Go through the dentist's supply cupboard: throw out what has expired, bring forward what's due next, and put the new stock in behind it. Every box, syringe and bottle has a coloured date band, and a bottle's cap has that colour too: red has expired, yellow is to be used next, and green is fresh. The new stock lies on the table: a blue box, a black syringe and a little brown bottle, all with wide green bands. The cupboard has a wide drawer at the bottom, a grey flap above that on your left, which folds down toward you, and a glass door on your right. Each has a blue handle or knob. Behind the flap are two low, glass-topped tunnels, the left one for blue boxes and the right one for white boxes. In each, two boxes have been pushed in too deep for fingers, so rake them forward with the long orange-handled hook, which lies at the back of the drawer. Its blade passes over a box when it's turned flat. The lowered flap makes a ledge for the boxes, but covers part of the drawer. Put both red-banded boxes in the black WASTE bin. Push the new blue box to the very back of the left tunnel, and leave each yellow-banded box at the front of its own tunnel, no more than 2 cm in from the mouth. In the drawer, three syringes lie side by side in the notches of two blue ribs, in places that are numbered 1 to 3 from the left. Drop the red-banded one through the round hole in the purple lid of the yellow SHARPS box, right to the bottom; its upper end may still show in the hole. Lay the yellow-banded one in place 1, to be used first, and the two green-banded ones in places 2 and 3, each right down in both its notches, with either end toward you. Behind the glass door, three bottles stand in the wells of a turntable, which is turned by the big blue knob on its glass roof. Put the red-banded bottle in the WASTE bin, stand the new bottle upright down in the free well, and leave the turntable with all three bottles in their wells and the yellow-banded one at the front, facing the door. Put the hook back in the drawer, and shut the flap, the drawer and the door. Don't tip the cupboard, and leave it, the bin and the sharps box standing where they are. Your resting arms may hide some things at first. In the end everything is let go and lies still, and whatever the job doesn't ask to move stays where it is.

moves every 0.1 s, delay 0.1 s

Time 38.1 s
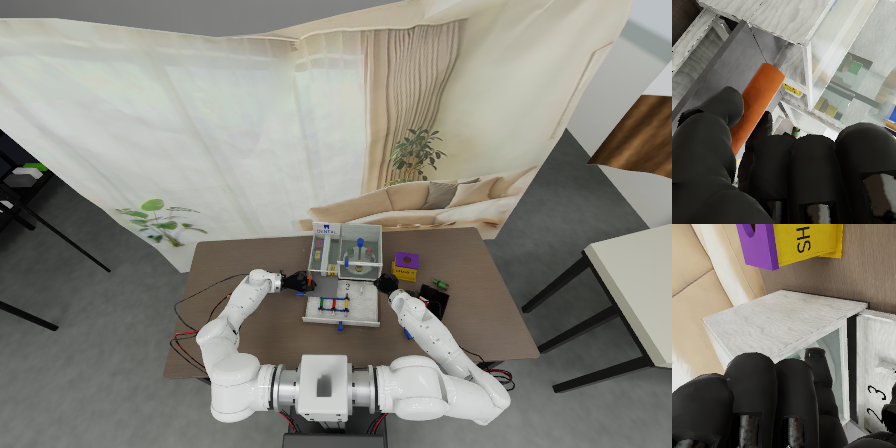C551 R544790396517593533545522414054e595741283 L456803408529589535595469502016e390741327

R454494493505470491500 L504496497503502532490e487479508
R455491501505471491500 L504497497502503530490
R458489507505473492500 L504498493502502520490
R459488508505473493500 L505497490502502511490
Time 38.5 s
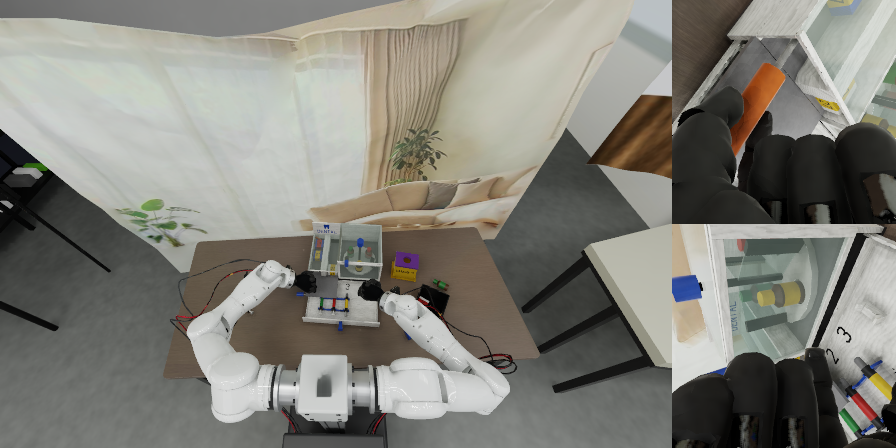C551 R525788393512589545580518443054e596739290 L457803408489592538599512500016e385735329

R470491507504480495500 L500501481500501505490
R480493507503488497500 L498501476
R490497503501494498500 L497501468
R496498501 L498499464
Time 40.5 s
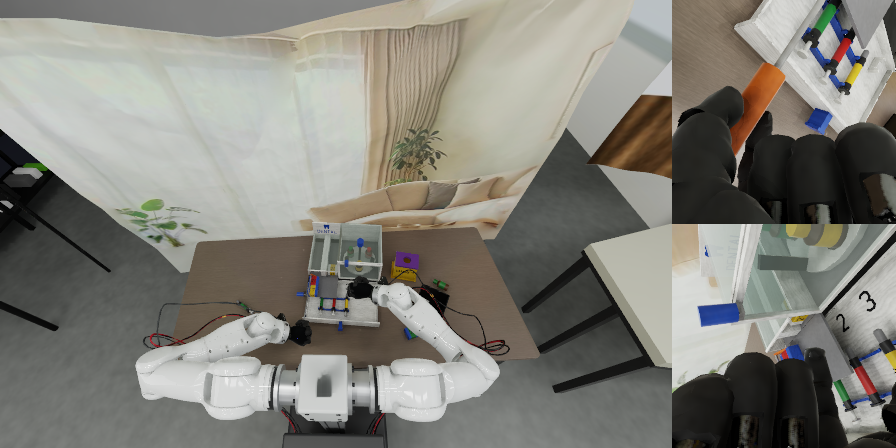C551 R514785396506586551593514466054e593740300 L452802352483591539598518499016e362722299

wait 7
L501499500500500498490
L501498501500500495490
L500496502499500486490
L499495503498499479490
R492501503 L495497504498499476490
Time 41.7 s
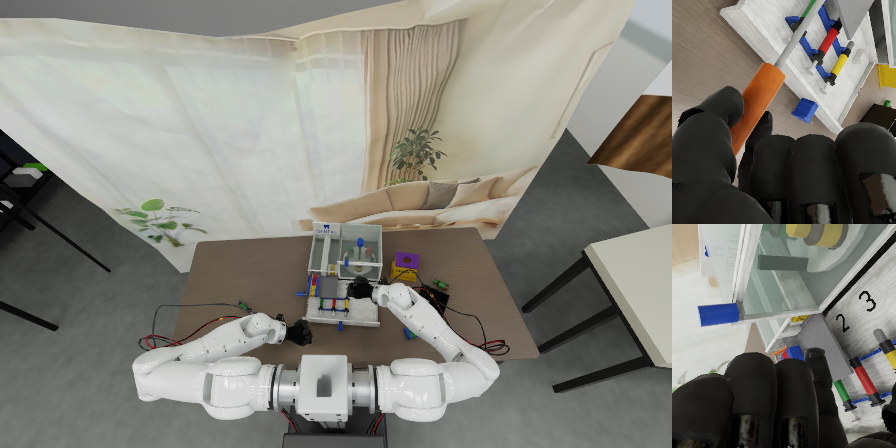C551 R514785396506586551593514466054e593740300 L454801352498593538600503498016e361720297

R485503505499499501500 L496499502498499473490
R466505510498497501500 L494501502498499473490
R453507515497496501500 L495503501498499473490
R440506518496495502500 L496502491497499478490
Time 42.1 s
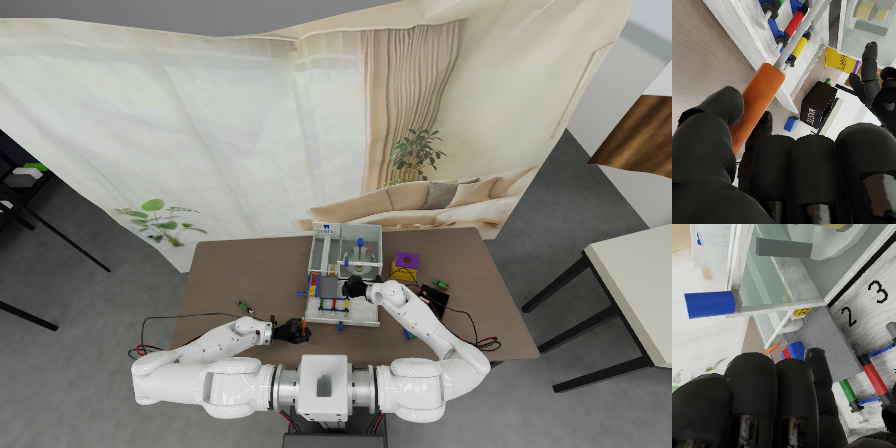C551 R505787399505587549594513468054e587744305 L454798352534587535593464499016e361721295

R439507520496495502500 L495502481497499482490
R438507520496495502500 L496498462496500490490
R440507519496495502500 L495498448496500496490
R443507518497495501505 L496494441496500499490
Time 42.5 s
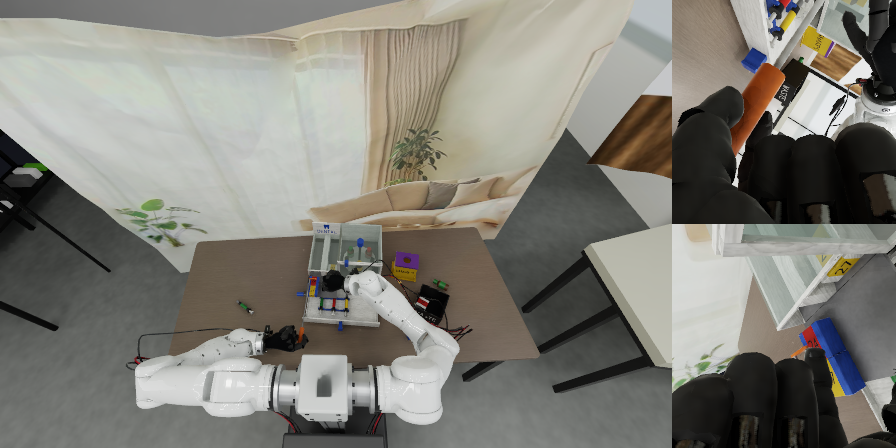C551 R482791406499590544596514474054e570749320 L452798342552580531584445502016e361722293

R446507517497495501505 L497494442496500500490
R460505513497496501500 L499494458497500499490
R473503510 L500496473497500499490
R489502506 L500498489
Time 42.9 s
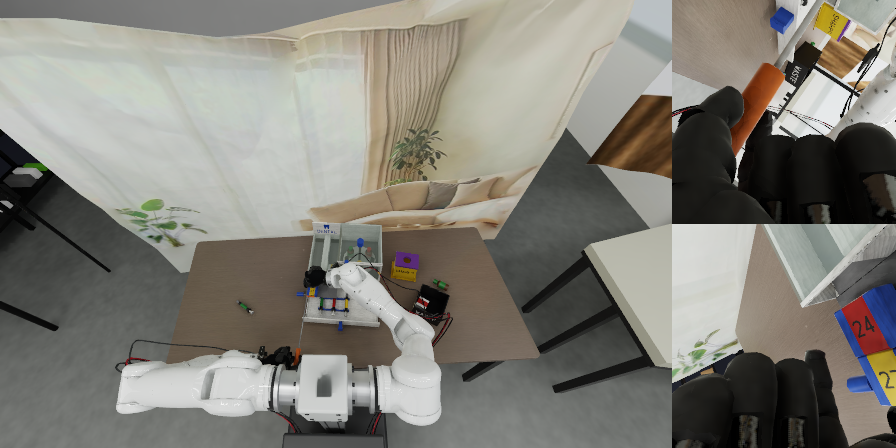C551 R463793412495592540597514479058e554748330 L450796323552581528583445505016e358714289

R495500501 L500499496
hold
hold
hold
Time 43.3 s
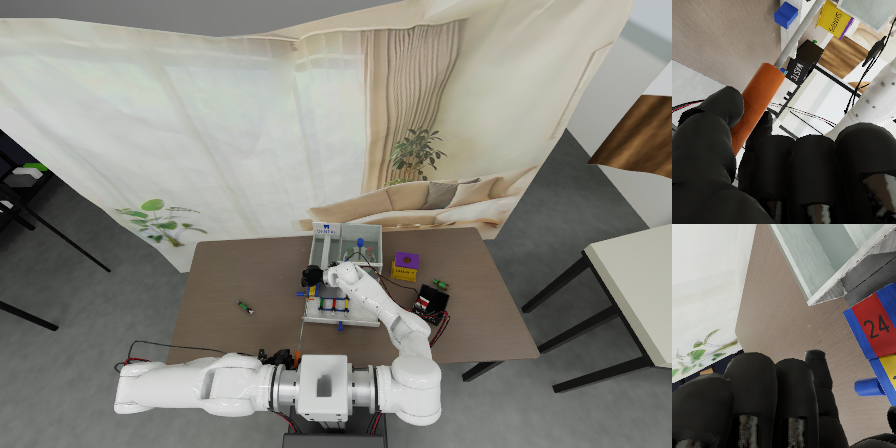C551 R461793413495592540597514479058e552748331 L450795321552581527583445505016e358713288

hold
R501503501499503498500
R501506502499506495500
R500512502498507494500
R499516502498507493500
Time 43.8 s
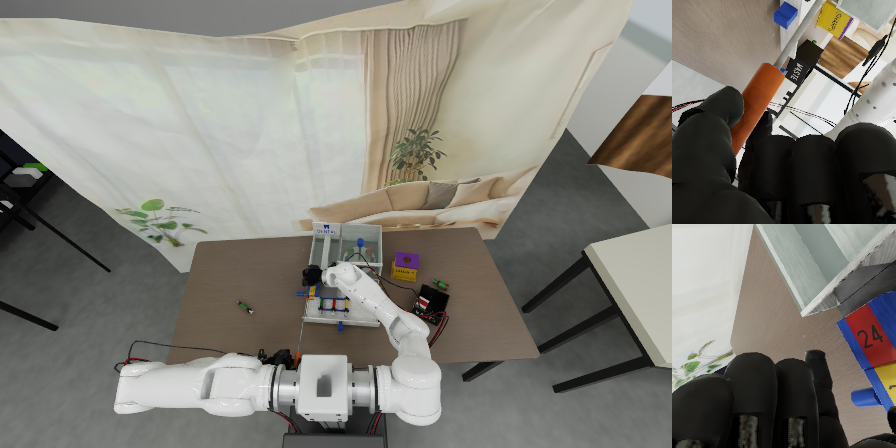C551 R462795414502592539596509474058e550748331 L450795321552581527583445505016e358713288

R500521504498505495500
R499522504
R501518503
R501511502
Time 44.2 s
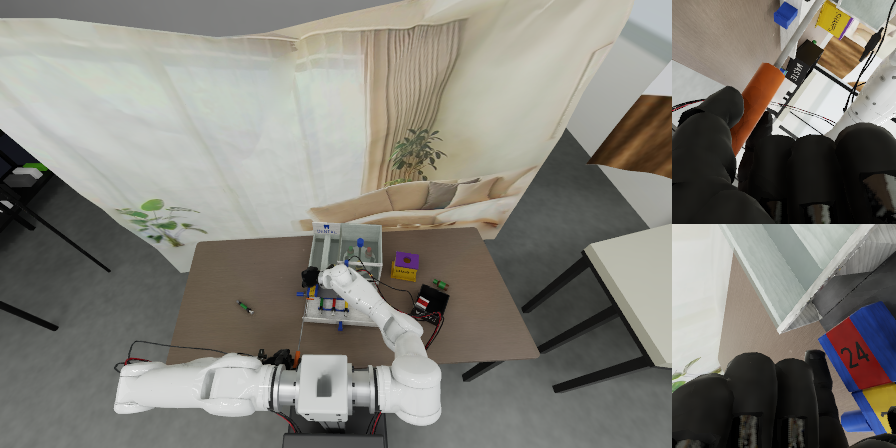C551 R462803416509593537595503468058e546749331 L450795321552581527583445505016e358713288

R499504501500500500460
R499502500500500500460
R500500500500499500460
R500500500500499500460
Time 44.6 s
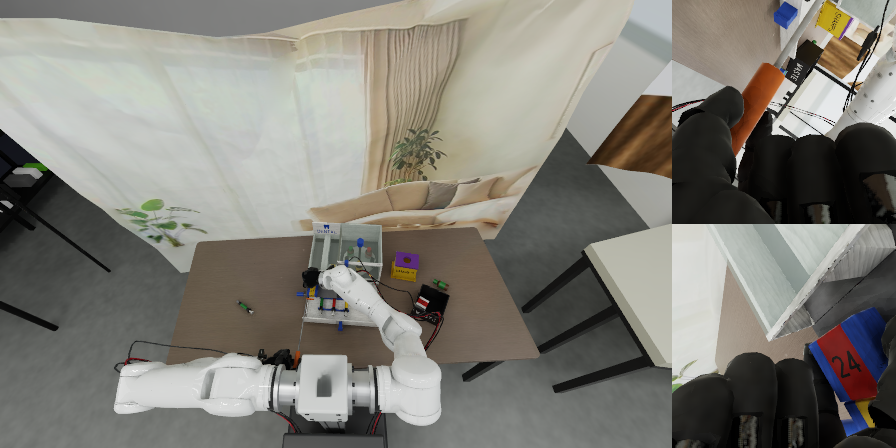C551 R462805416509593536595503468045e545749332 L450795321552581527583445505016e358713288

R500500500500500500460
hold
hold
hold
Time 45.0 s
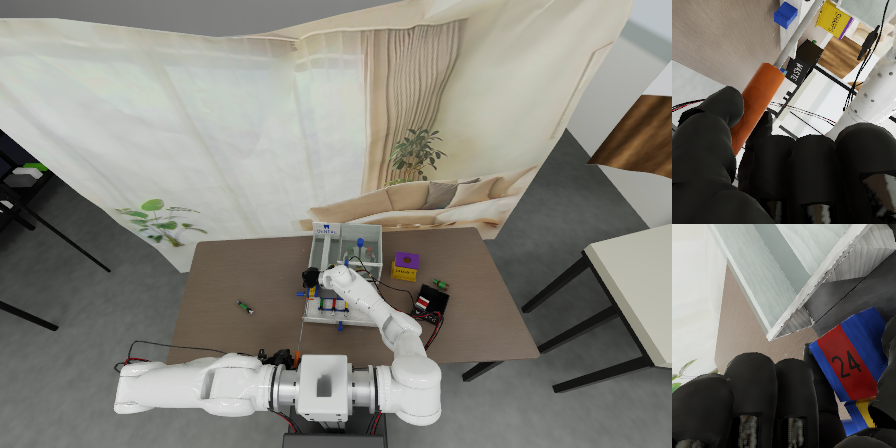C551 R462805416509593537595503469044e545749332 L450795321552581527583445505016e358713288

hold
R500495500
R500491499
R505482498500502500490
R510476496500503500490
R527478489501509500490
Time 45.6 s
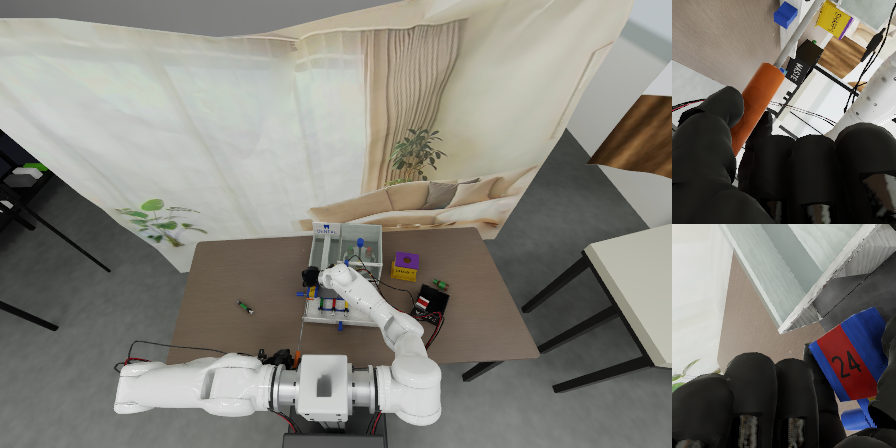C551 R463800415510593536594503467044e548749330 L450795321552581527583445505016e358713288

R543484483501515499490
R557491475500519499490
R562491472500521500490
R564493471500522499490
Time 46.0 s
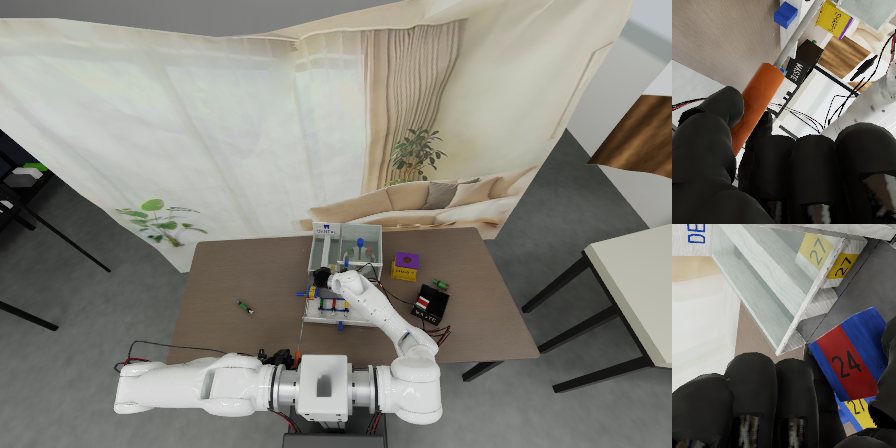C551 R481793408519592534585502447044e559755318 L450795321552581527583445505016e358713288

R562493471499522499490e532506456
R561495475499521499490e531501461
R564496481501521498490
R565498485500522499490
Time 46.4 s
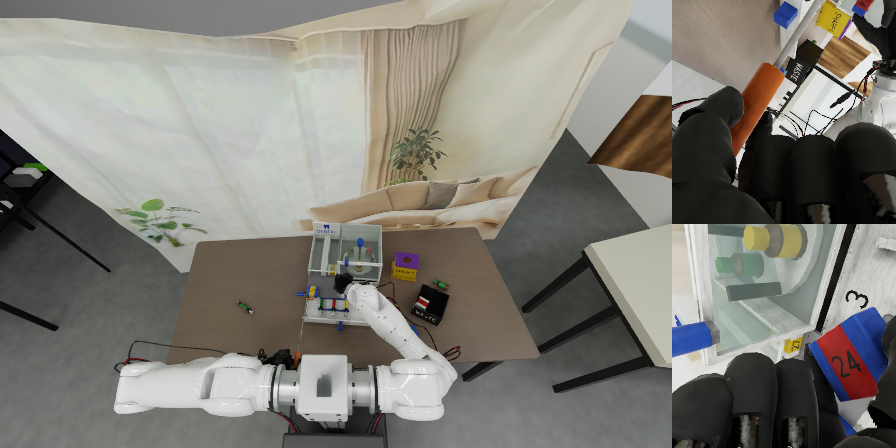C551 R506790398530592526564501423044e569759301 L450795321552581527583445505016e358713288

R566500488500522499490
R567501494500522498490
R566502498499522498490
R564500510500522498490e508496496
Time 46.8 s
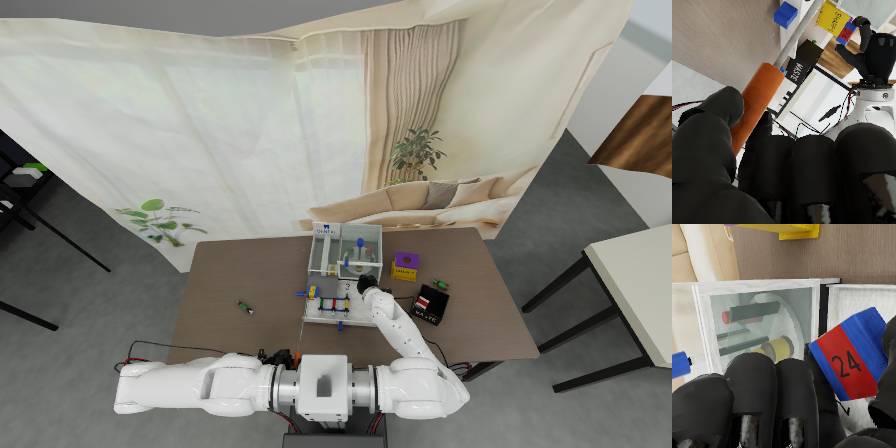C551 R532790394539591515537500407044e574758289 L450795321552581527583445505016e358713288

R562500521500521498490e505496508
R563500518500520498490
R562499509501521498490
R563502492500522498490
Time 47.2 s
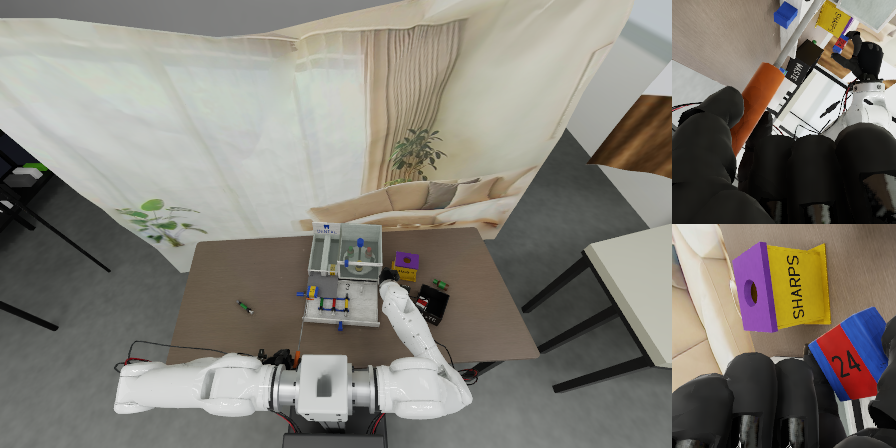C551 R557790399543590503508499400044e576757288 L450795321552581527583445505016e358713288

R564505479500522499490
R564505473500522499490
R564504473500522498490
R561504474500522498490
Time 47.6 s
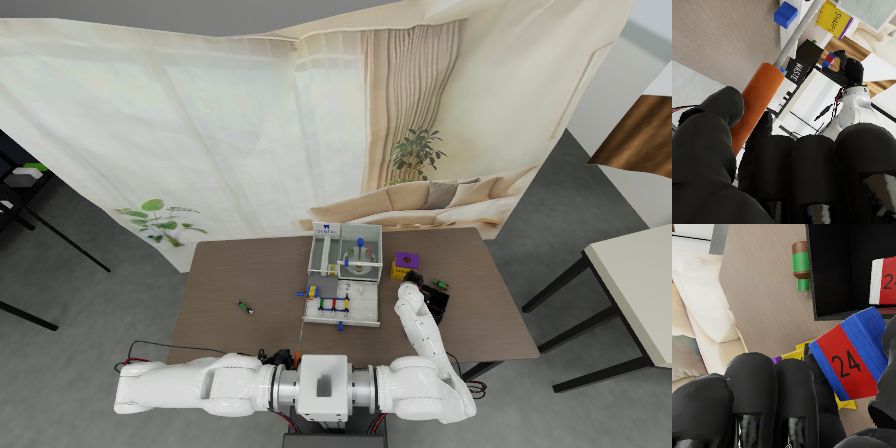C551 R582791391544589490477500403044e577757283 L450795321552581527583445505016e358713288

R560504474499521499490
R545503481499515499490e507495493
R531502487500510499490e507495496
R515501494500505499490
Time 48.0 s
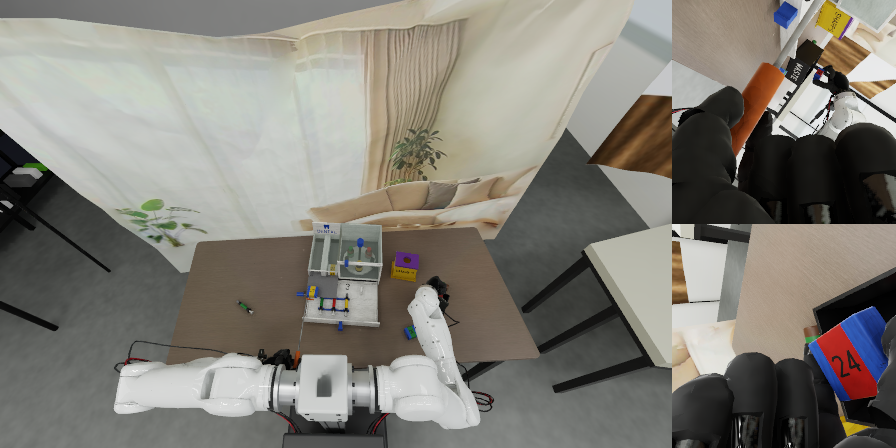C551 R602793382541589479454501411044e579756279 L450795321552581527583445505016e358713288

R506501497
hold
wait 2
R500505500
R500510499
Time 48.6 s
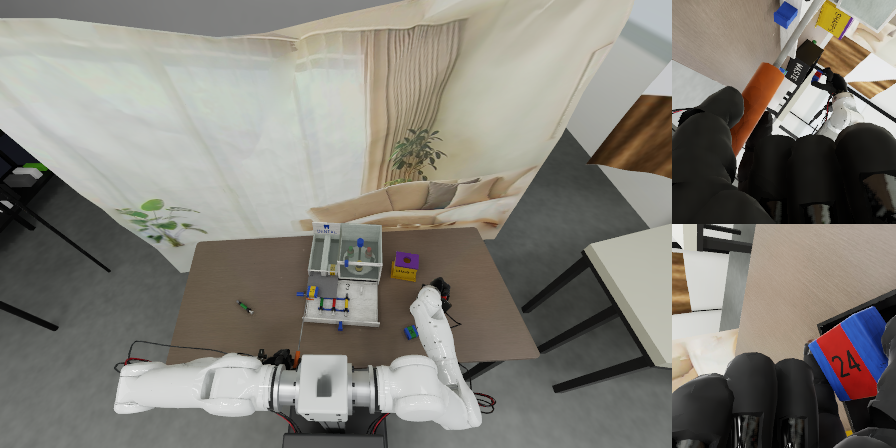C551 R605793381541588478451501413044e579755278 L450795321552581527583445505016e358713288

R499520499
R499528499
R499534498
R499535499
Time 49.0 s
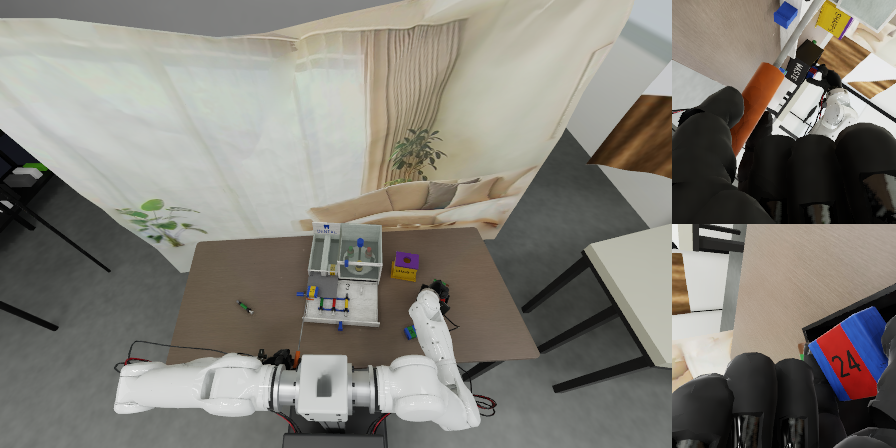C551 R605801381542588478451502413044e578756278 L450795321552581527583445505016e358713288

R499533499
R498530499
R499522499
R499515500
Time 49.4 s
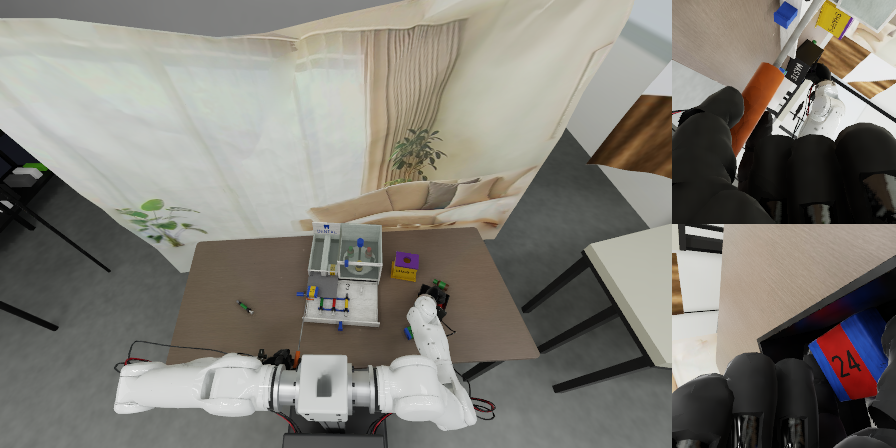C551 R605813381541588478451501413044e576757279 L450795321552581527583445505016e358713288

R499506501500500500514
R499502501500500501514
R499500501500500501514
hold
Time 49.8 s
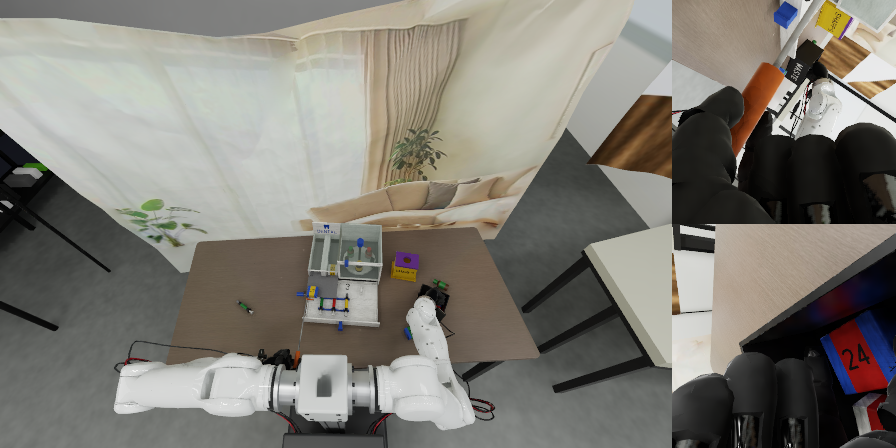C551 R605815381541588478451501413052e575758279 L450795321552581527583445505016e358713288

hold
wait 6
R500494500
R500487500
R500472500
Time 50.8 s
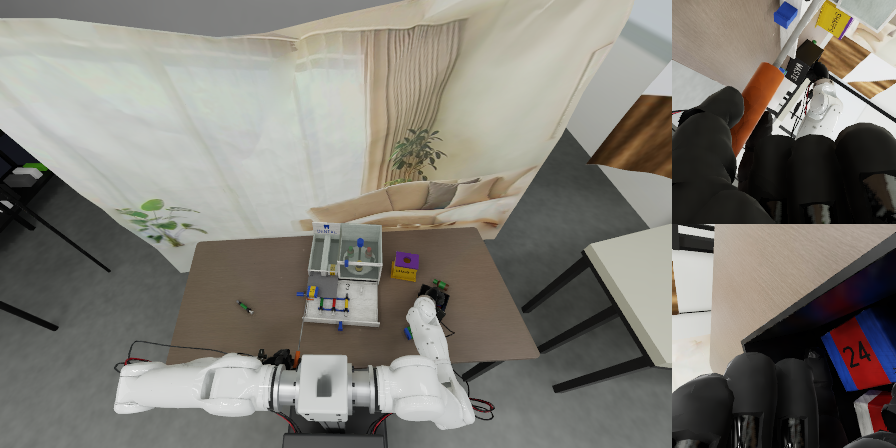C551 R604814381540589477451500413054e576758279 L450795321552581527583445505016e358713288

R501461500
R497458493501496499500
R493462485501493499500
R483476467500488499500
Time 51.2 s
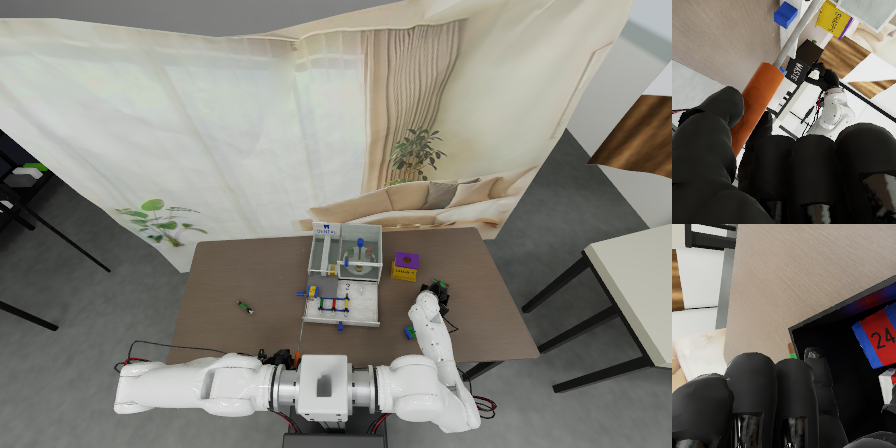C551 R603800379541589479454500411054e579755274 L450795321552581527583445505016e358713288

R476486454500483499500
R469498447499479499500
R467501448499477499500
R461513463498474499500e518456463
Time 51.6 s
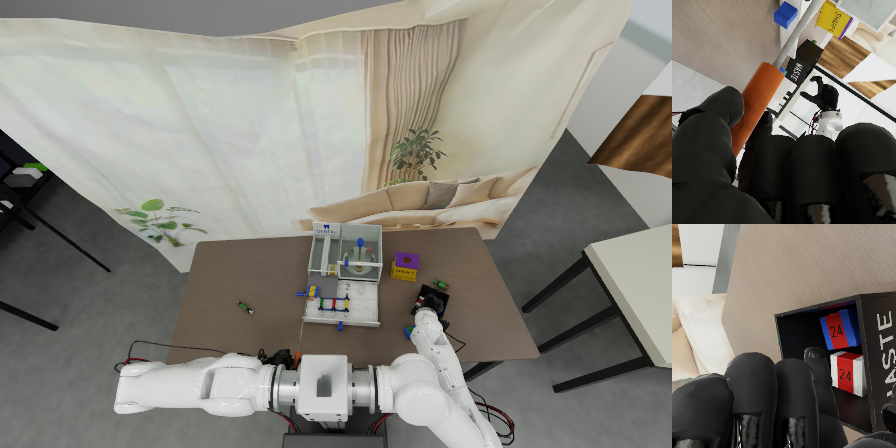C551 R592795364545589491477502403054e584744256 L450795321552581527583445505016e358713288

R458523477498473499500e519465485
R457530488498472499506
R458532492498472499506
R470525495498480499500
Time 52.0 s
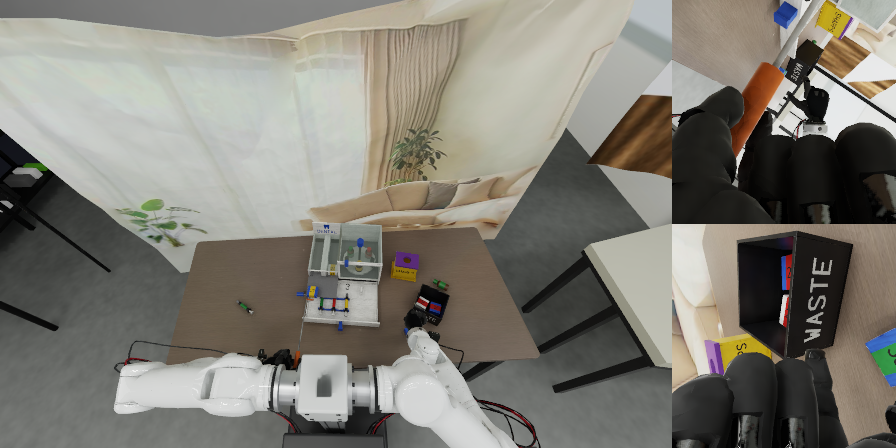C551 R575803357546588509516502401058e590732248 L450795321552581527583445505016e358713288

R481517496498487500500
R491506500500494500500
R498502500
hold
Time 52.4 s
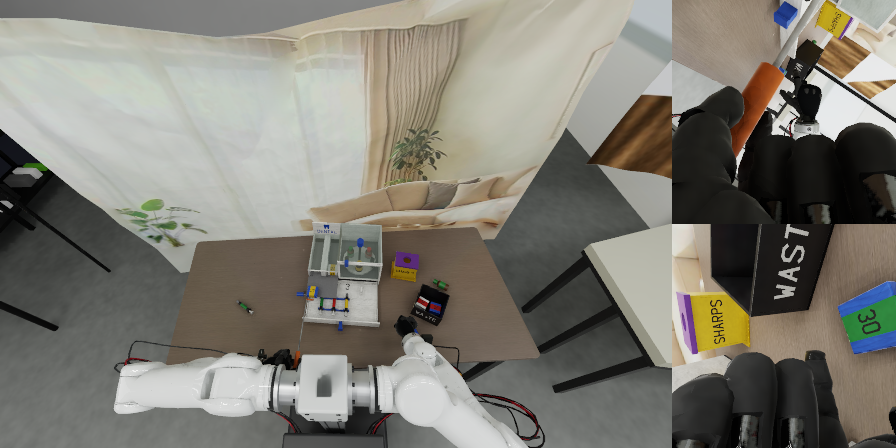C551 R568808356544588515531500405059e593731251 L450795321552581527583445505016e358713288

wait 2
R501503500
R503507501
R506514502
R509519503
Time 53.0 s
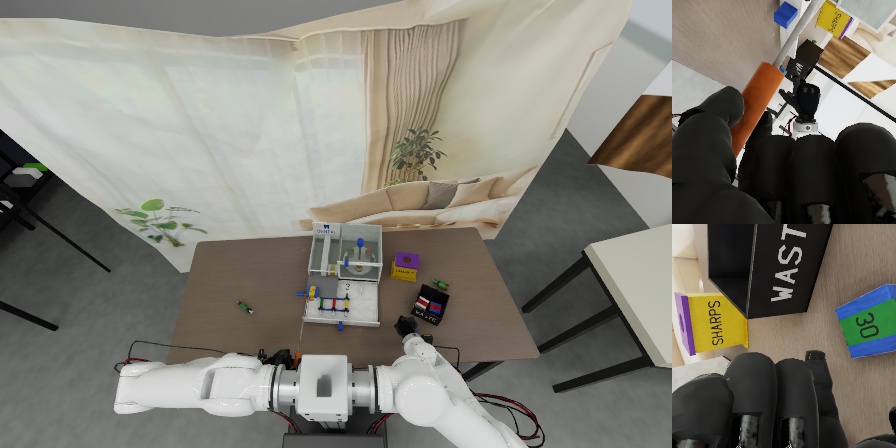C551 R569810357545588515531501405059e593731251 L450795321552581527583445505016e358713288

R510521503
R510520503
R507515502
R505510502
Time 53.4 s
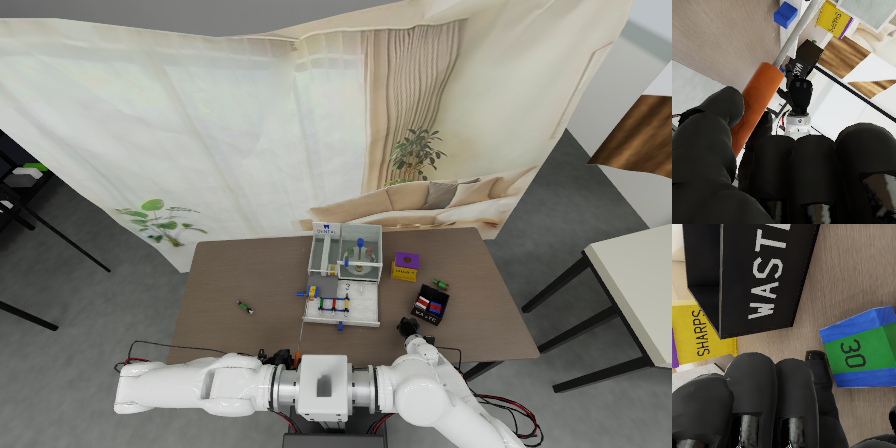C551 R573818358545588515531500405059e592734253 L450795321552581527583445505016e358713288

R501505501500499500460
R500502500500499500460
R499500500500500500460
R500500500500500500461
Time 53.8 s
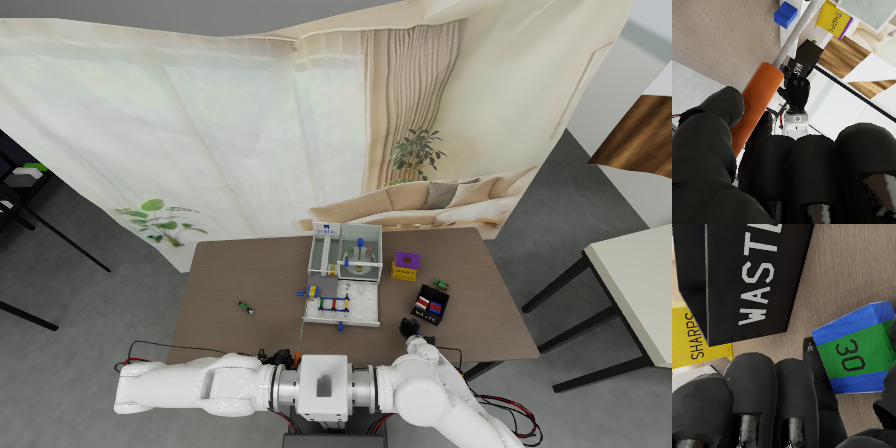C551 R574820358545588515532500405041e592735254 L450795321552581527583445505016e358713288

R500500500500500500461
R499500500500500500461
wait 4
R500493500
R500485500
R492472504500497500490
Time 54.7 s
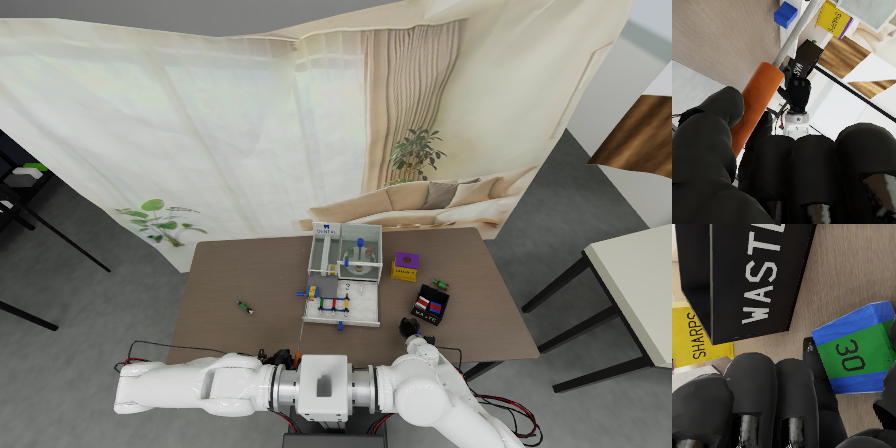C551 R573818358545588515532500405041e592734254 L450795321552581527583445505016e358713288

R483463507500494500490
R465462515500490500490
R452467520500487500490
R443468525501484501490
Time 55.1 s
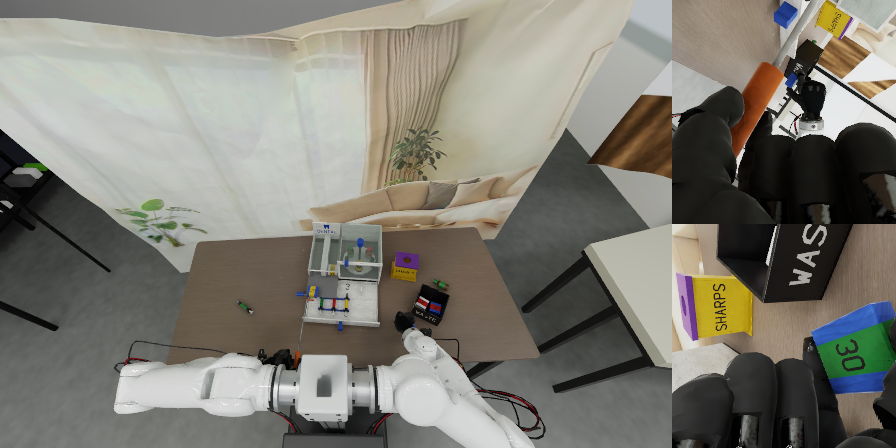C551 R564805362543588518541499409041e595731256 L450795321552581527583445505016e358713288

R441467526501483501490
R441468526501484501490
R441470527501484501490
R439478527501484501490
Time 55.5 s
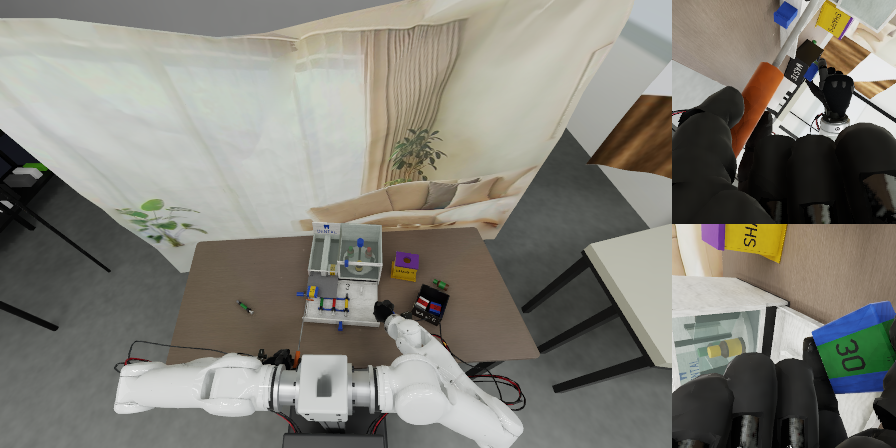C551 R541794371538589527560498420041e594738268 L450795321552581527583445505016e358713288

R437483527501483501490
R435490527500483501490e478525552
R434492529500482501490
R434494528500482501490
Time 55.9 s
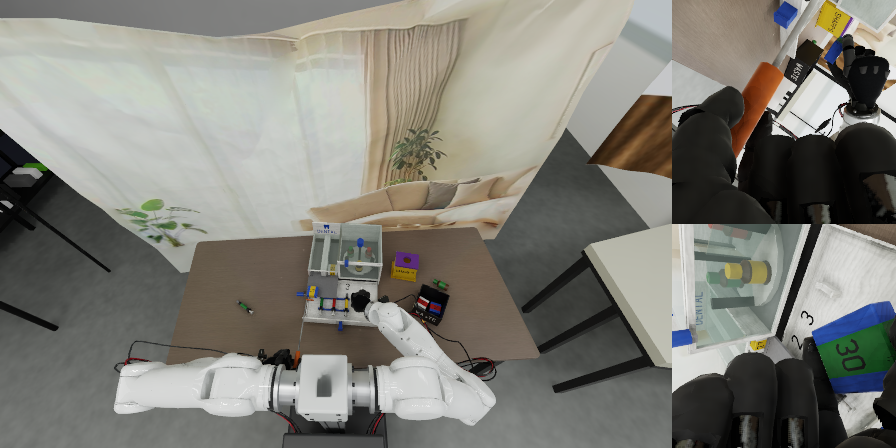C551 R517789381530589534578498437041e587749286 L450795321552581527583445505016e358713288

R436494527500483501490
R436495528500483501490
R435496529500482500490e469492561
R439503533500483500490e468485561
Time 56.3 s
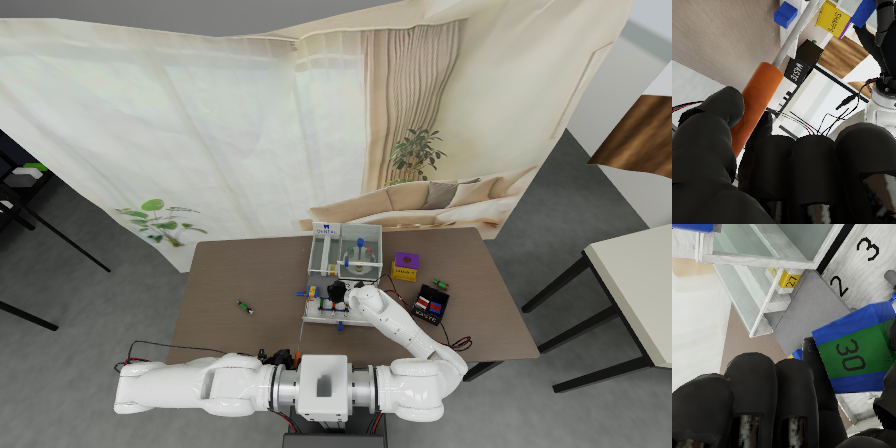C551 R491788392519590540591499458041e574753308 L450795321552581527583445505016e358713288

R445508538501485500490
R450514541500487499490
R450515541500487499490
R464511531500490499490
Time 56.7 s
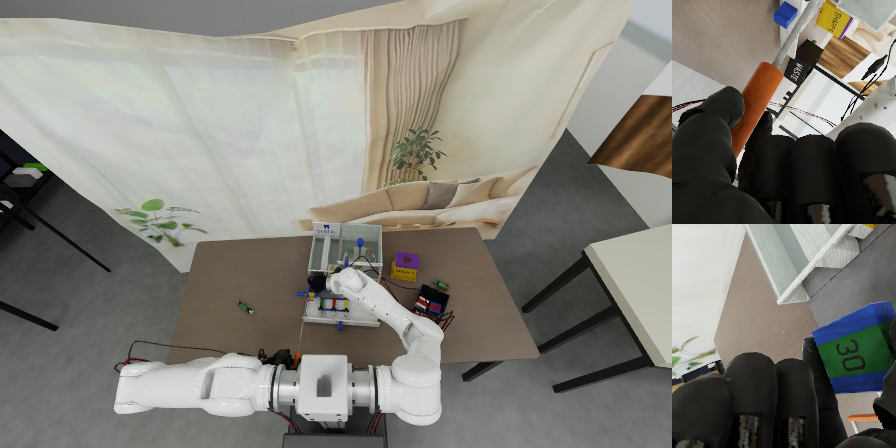C551 R468792406509590543598500480041e560747328 L450795321552581527583445505016e358713288

R478508521500494499490
R491505511
R497502504
hold
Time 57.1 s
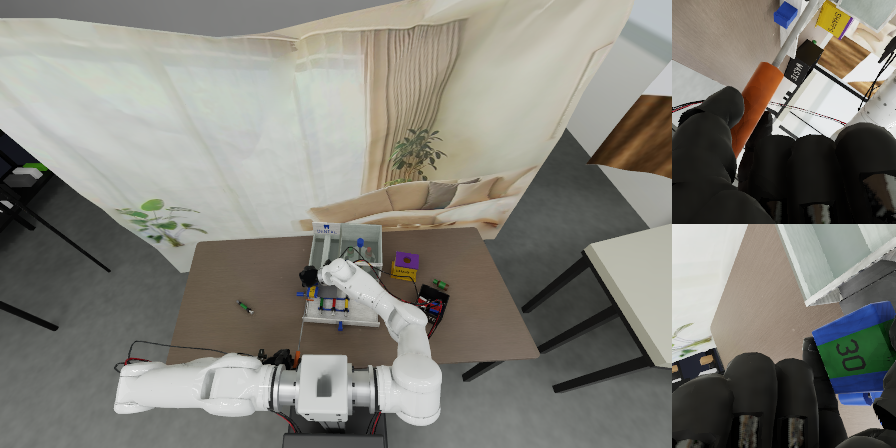C551 R460795414507590543599499487041e550742337 L450795321552581527583445505016e358713288

hold
hold
R500502502
R500505504
R500510506
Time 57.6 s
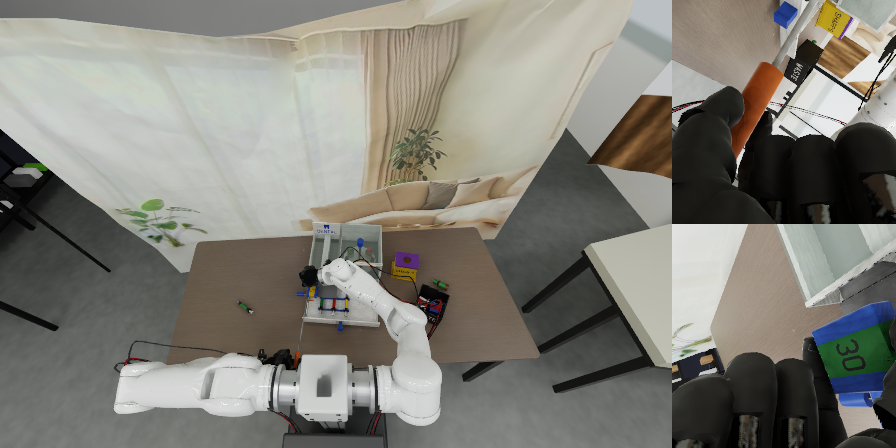C551 R460795414506590543599499487041e549742337 L450795321552581527583445505016e358713288

R500514508
R500517506
R501518505
R501514504
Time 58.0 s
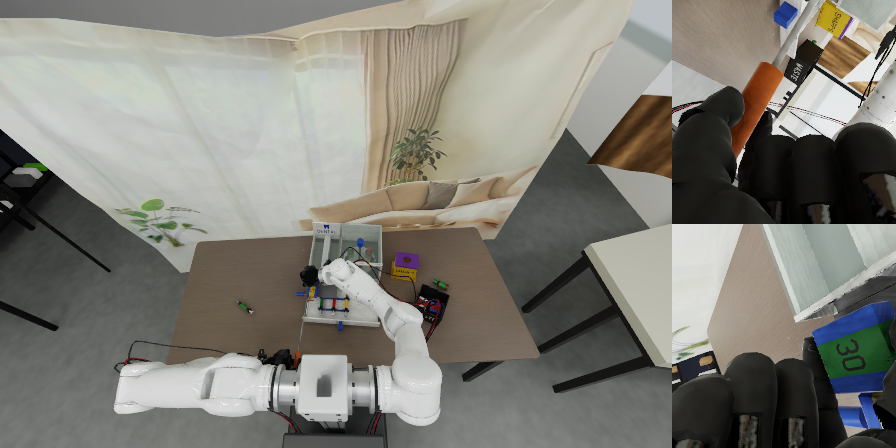C551 R460800417506590544599499487041e546742338 L450795321552581527583445505016e358713288

R501510505
R500505505
R500502504
R500501503501500500520
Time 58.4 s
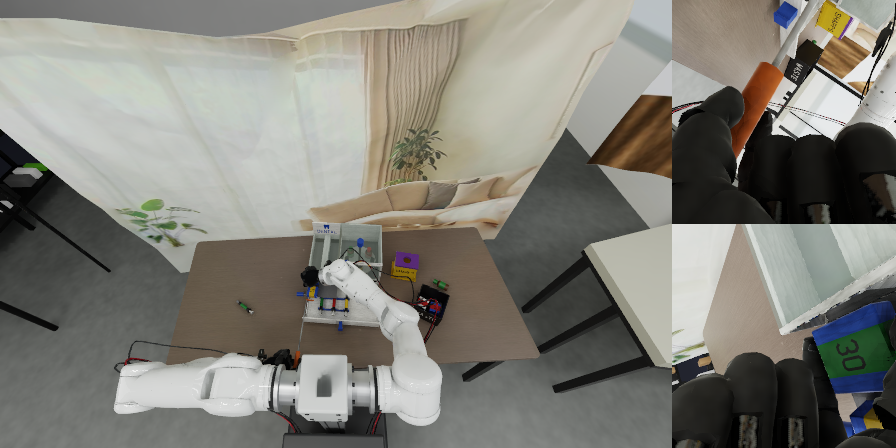C551 R460804419507590543599499487041e543741339 L450795321552581527583445505016e358713288

R500500501501500500520
R501501500500500500517
R501501500
hold
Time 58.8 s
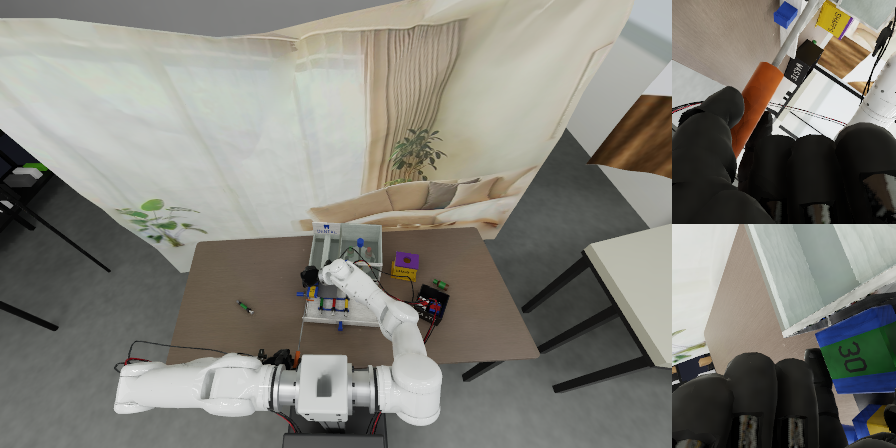C551 R460804419506589544599499487056e543741339 L450795321552581527583445505016e358713288

hold
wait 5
R500494499
R500489498
R506478494501501501500 L500500507
